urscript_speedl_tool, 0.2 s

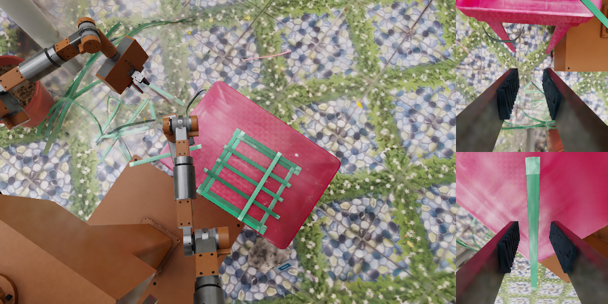R -151 1126 251, 0 100 0, 26 0 -97, 35. L -281 1049 457, 29 94 -18, -53 1 -85, 27. Camera 1164, 2 98 21, 100 -2 0

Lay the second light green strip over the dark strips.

speedl(in_tool([-0.001, 0.004, 0.046, -0.01, 0.00, 0.00]), a=5) # right
rq_move(154) # right
speedl(in_tool([0.000, 0.000, 0.000, 0.00, 0.00, 0.00]), a=5) # left
rq_move(175) # left
